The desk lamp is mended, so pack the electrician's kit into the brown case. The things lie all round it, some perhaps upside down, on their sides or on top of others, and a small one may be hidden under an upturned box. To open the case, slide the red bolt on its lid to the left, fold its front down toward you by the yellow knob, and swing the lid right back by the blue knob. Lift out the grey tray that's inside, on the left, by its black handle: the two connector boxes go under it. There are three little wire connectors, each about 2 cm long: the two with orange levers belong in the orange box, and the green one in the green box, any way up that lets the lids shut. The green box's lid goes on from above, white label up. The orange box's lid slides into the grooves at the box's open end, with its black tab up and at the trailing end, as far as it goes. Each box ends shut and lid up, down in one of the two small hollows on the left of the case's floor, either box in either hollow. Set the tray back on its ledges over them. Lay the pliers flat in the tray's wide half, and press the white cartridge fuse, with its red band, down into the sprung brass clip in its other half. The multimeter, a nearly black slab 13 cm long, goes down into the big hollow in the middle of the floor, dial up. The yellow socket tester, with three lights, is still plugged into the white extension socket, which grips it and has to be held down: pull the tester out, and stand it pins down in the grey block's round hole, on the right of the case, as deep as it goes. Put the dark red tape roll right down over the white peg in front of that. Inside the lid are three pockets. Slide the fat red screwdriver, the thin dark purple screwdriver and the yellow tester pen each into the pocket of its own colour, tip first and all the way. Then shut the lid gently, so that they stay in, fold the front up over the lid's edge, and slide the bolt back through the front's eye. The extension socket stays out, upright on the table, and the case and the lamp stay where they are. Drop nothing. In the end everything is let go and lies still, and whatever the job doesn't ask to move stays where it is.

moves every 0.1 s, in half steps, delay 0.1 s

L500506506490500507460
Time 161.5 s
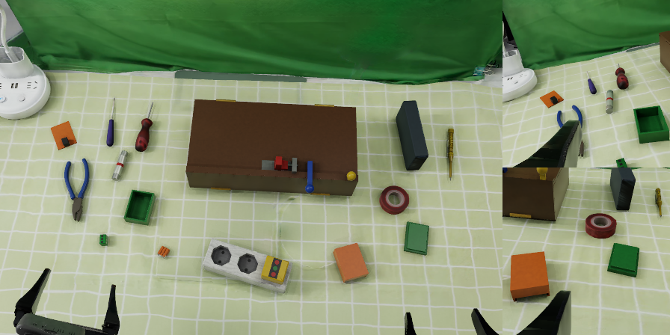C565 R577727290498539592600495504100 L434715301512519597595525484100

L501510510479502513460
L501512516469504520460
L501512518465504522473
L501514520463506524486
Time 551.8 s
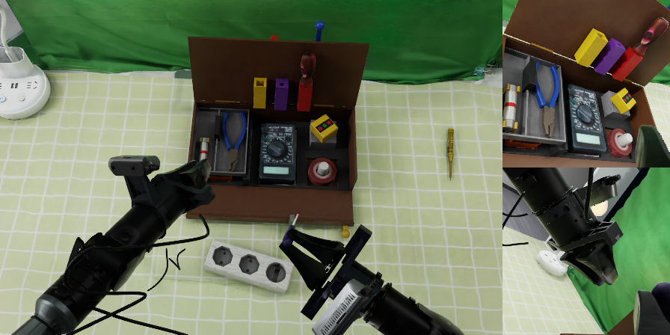C565 R512681310421499561550442564014 L481697344549536580580446475022

R504520580472518494490 L482522535525506523500
R505522582472520496490 L480524539527506525500
R505522586472522496490 L478526545528508527500
R504522580474522495490 L480526541525508523500
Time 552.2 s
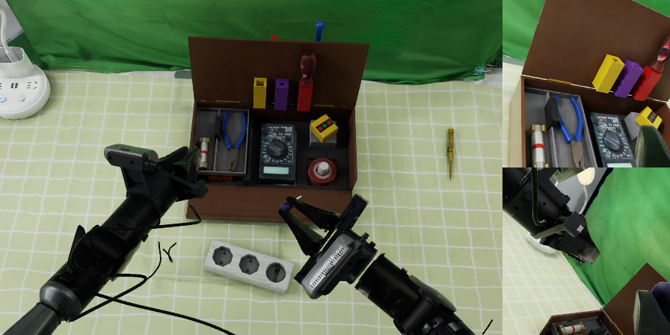C565 R512682322426507567556450566014 L477699351546531583585458468022

R509520584472524498490 L480526543525512523500
R509520588470524500490 L477528547527514525500
R508520580472522500490 L480526543523514523500
R511520584474524499490 L482524545525518521500
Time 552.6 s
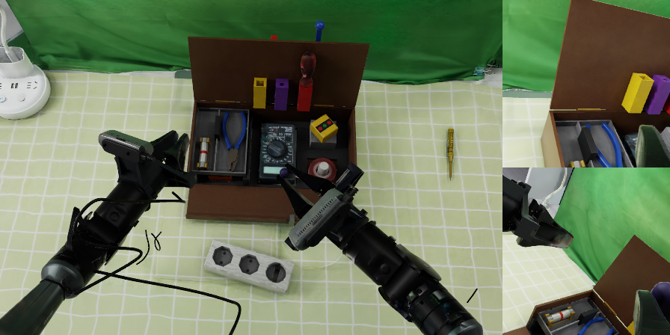C565 R512683336436518575565461565014 L470704360546525585588477460022

R509520588476526499490 L483518547527520519500
R511520582478524499490 L484514543525520517500
R511520584476526501490 L488512539523522515500
R511518588476528503490 L490512535523524513500
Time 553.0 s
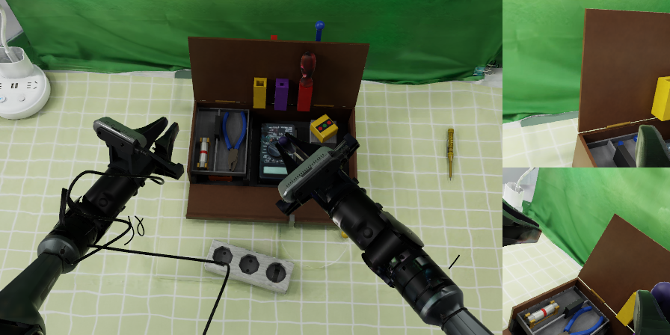C565 R512684349445526579573469561014 L465707368550520584587491451022

R512518579478526503490 L494512528519522511500
R513518581480528503490 L503508514512516505500
R513518585480530507490 L508504502506510502500
R512518579480528507490 L512502497502508500500
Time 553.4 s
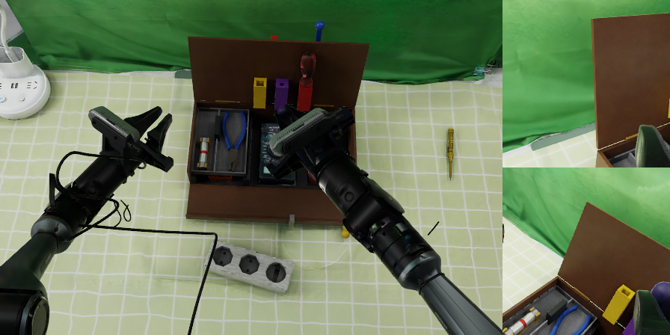C565 R512685361455532583581476553014 L463708373555516582583499445022

R514518579482530509490 L510500495502506500500
R515516585484530507490 L510502495502506500500
R514516577486528509490 L510504495
R516516577488530509490 L508504496
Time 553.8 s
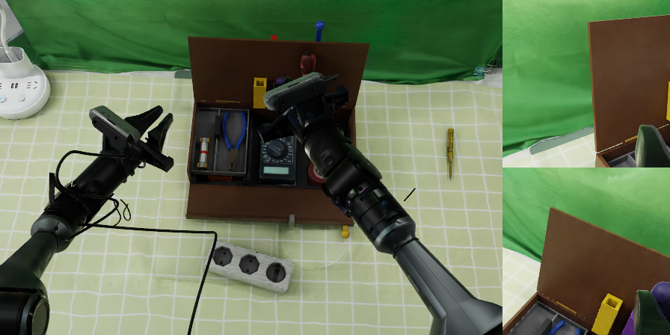C565 R512686374465537586590486542014 L464708373556515581582500443022

R517516583489532513490 L506502498
R518514573491530511490
R518514571493528512490
R518514569495528512490
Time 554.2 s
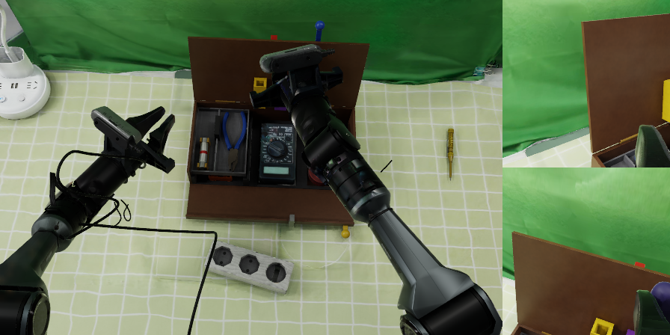C565 R512687386475538589596495528014 L465708372557515581582500442022

R518512563497526512490
R519518555496520508490
R521520547498516504490
R520518539498512502490
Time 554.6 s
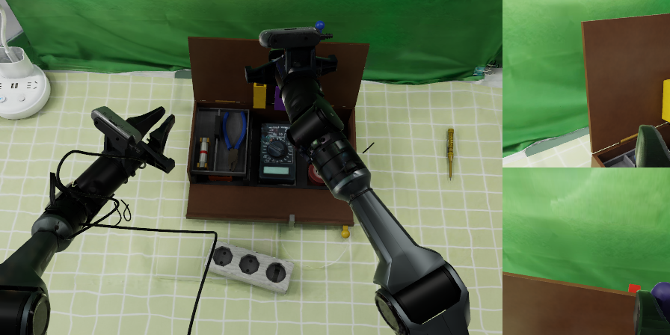C565 R513689397483537591599504517014 L465708372557515581582500442022

R518516527498510500490
R517516521498506500490
R515516519
R515518521
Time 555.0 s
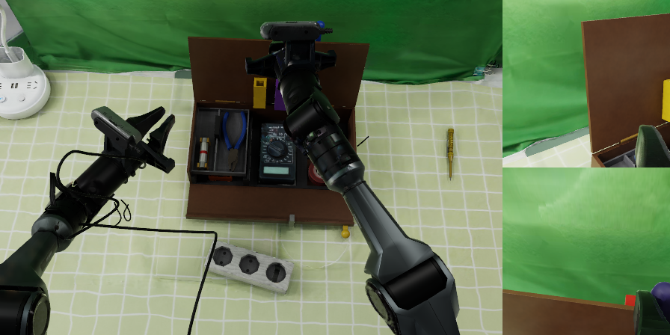C565 R513690400485537591599505514014 L465708372557515581582500442022

R515518521
R515518521498504496490
R515516519498504496490
R515512513498504496490
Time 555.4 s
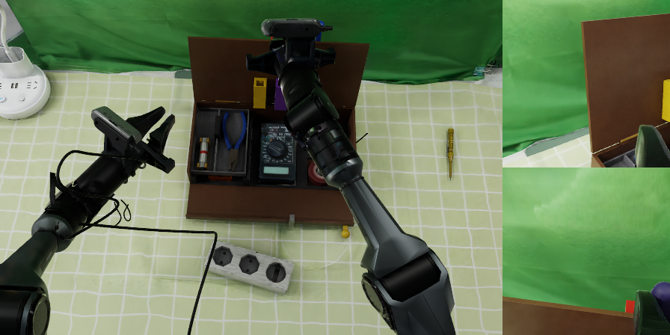C565 R513692403484537592599506514014 L465708372557515581582500442022

R514510507498504496490
R514508505498504496490
R514508505
R514508505
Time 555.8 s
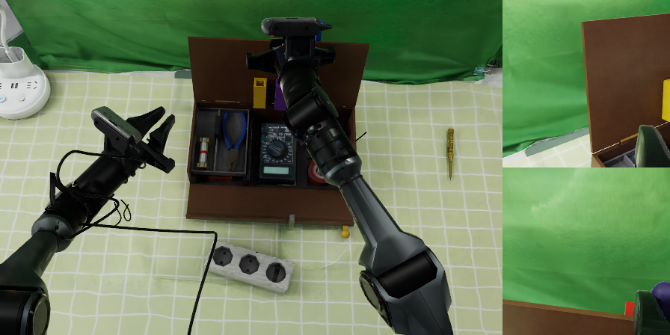C565 R513692404485538591599506514014 L465708372557515581582500442022

R512508503
R508504504
R504502502
hold
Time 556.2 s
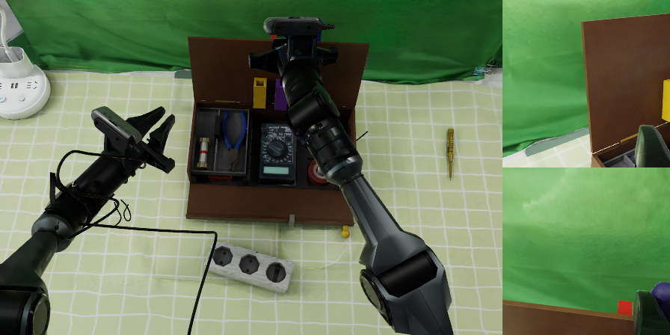C565 R515693404486539591599505513014 L465708372557515581582500442022

hold
hold
R504508500502500502490
R506516498504502504490
R504512498506500506490
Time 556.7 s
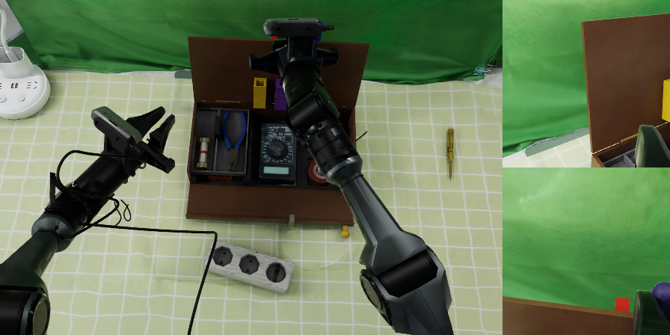C565 R515695404487539591599504512014 L465708372557515581582500442022

R498502498506500506490
R494504496504498506490
R494506494
R494510494
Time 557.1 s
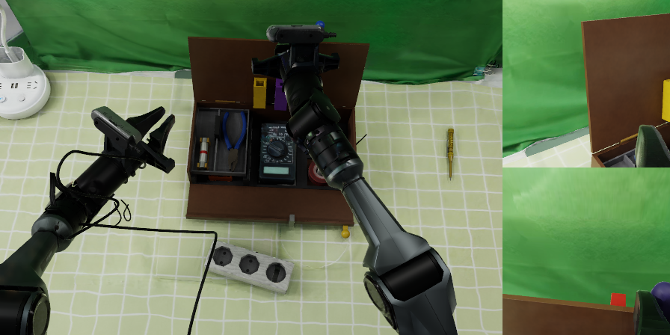C565 R516696404487536592599505512014 L465708372557515581582500442022

R494516494
R494518494
R494518494
R494516494
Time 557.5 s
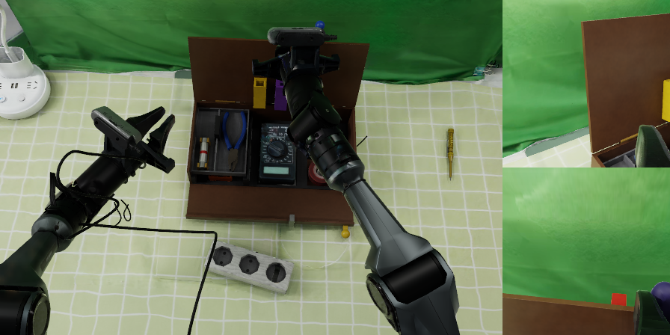C565 R516696404487534593599506512014 L465708372557515581582500442022

R494516494
R494518496
R494518496
R496514496
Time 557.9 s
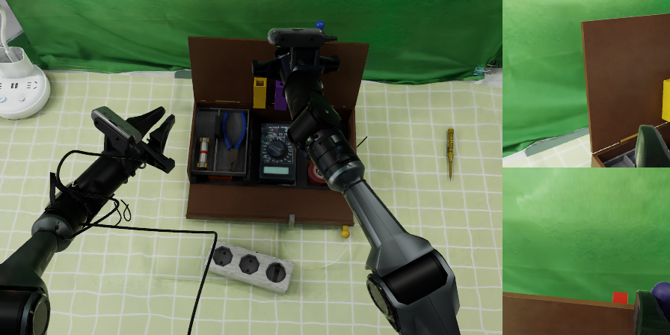C565 R516697403486534593599507512014 L465708372557515581582500442022

R496510498
hold
hold
R500494500
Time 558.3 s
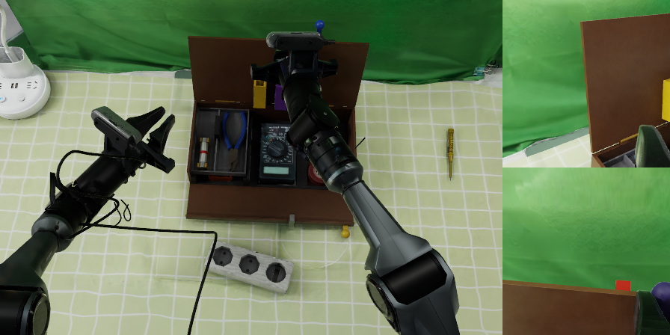C565 R516699403486536592599507512014 L465708372557515581582500442022

R500494500
R500494500
R500494500
R500494500
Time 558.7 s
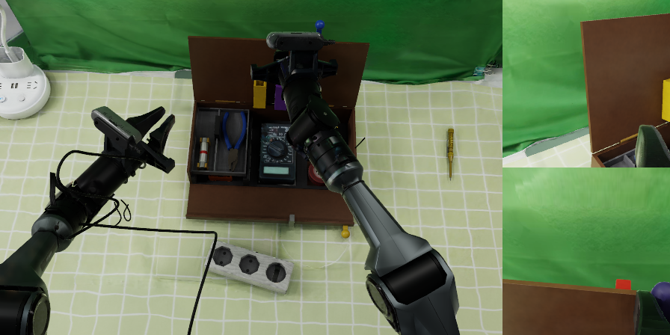C565 R516699403486536592599507512014 L465708372557515581582500442022

R500494500
R500496500
R500496500
R500496500
R500512496
R498528494
R498540492
R497542490
R497536490
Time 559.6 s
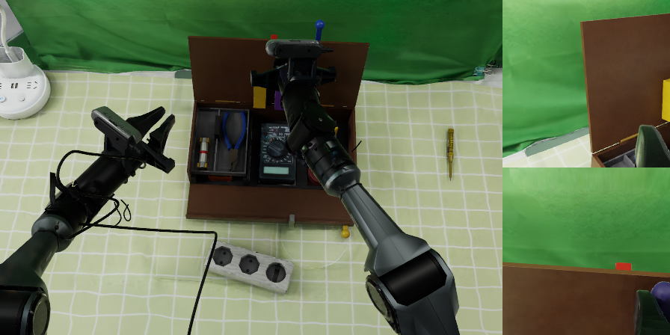C565 R516705402487536592599507511014 L465708372557515581582500442022

R497530490
R498526492
R498524492
R498516494
